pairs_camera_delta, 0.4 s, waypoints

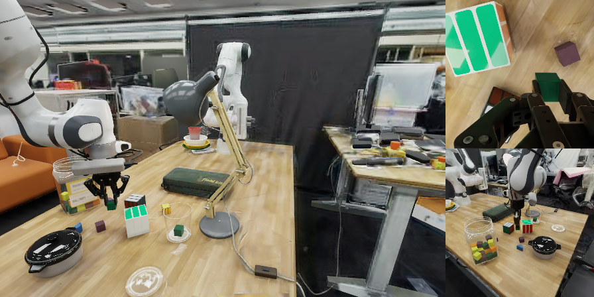R -379 180 744, -1 95 31, -97 6 -23, 25. Camera 493, 2 -95 -30

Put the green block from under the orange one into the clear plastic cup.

position x=+72 y=-5 z=-91 rotation rx=+4.1 ry=-0.3 rz=+1.0 grip=-25
